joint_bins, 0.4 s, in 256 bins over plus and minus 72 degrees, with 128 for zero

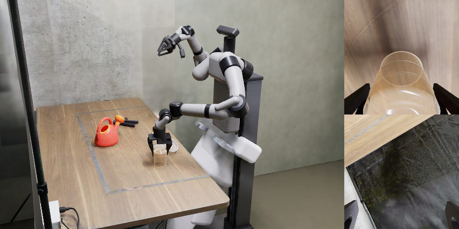R joints 42 71 127 -139 29 -39 -89, 274 -259 457, 81 0 -59, 30 86 41, 89. L joints -28 53 -45 -120 -38 36 -84, 424 166 57, 0 0 -100, -98 19 0, 64. Camera 940 1687 839, -33 -88 -34, -93 36 0

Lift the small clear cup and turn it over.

128 128 128 128 128 128 128 252 127 128 126 129 130 128 130 171
